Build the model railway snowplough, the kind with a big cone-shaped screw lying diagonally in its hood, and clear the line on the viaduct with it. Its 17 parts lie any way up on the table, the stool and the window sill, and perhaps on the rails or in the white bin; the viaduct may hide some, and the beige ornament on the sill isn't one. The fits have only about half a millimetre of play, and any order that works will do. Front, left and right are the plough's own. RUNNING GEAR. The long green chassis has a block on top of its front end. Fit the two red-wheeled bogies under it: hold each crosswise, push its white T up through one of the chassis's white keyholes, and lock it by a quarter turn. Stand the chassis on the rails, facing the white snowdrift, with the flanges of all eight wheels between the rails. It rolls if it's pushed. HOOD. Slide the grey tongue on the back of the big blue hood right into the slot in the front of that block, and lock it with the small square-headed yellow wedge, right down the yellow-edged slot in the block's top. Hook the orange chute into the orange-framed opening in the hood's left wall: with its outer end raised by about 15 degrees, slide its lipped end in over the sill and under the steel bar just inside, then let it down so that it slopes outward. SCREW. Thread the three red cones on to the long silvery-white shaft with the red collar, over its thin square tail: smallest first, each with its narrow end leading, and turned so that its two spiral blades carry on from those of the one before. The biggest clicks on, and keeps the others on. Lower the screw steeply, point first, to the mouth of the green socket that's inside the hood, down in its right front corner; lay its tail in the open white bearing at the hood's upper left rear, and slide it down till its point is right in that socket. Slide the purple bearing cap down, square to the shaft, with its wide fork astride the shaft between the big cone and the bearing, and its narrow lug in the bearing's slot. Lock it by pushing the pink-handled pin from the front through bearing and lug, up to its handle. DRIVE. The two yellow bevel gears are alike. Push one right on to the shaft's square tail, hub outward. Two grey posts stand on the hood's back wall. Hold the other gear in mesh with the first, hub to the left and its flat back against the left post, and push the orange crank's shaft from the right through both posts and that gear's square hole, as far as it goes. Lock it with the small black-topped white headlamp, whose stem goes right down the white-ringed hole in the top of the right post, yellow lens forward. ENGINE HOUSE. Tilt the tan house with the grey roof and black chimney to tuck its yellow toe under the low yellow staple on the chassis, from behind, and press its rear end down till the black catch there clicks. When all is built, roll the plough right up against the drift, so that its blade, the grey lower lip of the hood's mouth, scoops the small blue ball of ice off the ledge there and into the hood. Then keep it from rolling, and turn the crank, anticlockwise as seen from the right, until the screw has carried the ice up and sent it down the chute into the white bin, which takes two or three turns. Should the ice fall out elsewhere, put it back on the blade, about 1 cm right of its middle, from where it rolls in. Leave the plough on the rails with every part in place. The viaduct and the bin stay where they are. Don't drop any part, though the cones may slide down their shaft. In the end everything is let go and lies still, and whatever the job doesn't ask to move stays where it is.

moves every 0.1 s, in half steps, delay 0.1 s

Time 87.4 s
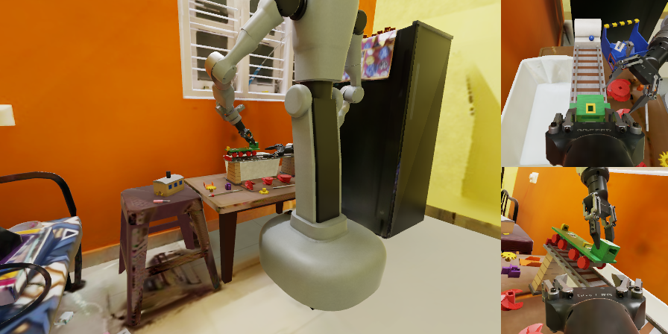C514 R520568602405519524515460591079e643480594 L505557610553578533553500415048e470462504

R496502502
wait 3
L500504500
L500508500
L500512500
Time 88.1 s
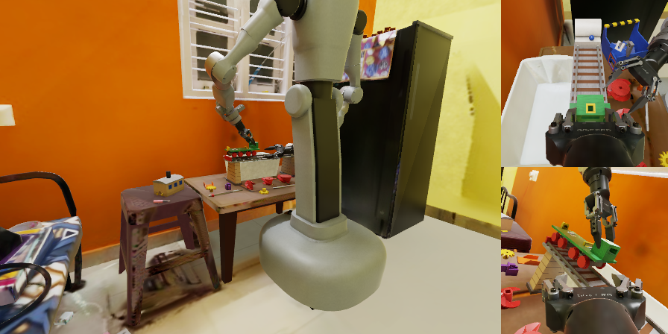C514 R519569603405518525516458590079e642481593 L505557610553578533553500416048e470462504

L504510501
L503510500499500502490
L503510500
L506508499
